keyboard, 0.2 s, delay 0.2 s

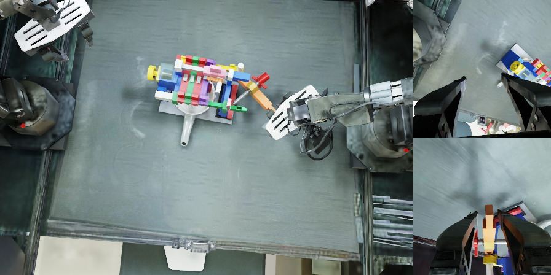R 178 945 289, -20 95 24, -75 1 -66, 28. L -278 767 375, 11 99 4, 85 -12 52, 50. Camera 1031, 0 97 23, 100 0 0

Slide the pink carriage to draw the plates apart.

R> d11 r41 s9 k1 e3 L> d38 r2 w2 k2 q6 l4 x30
